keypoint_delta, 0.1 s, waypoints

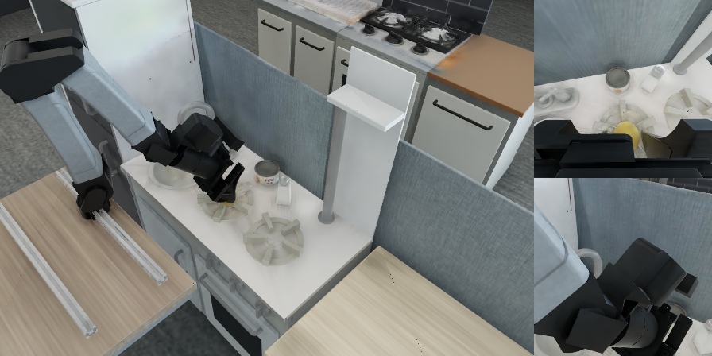R -104 759 728, 57 73 38, 54 1 -84, 64. Camera 796, 0 70 71, 100 0 0

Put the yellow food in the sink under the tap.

R503498501501500501506496493
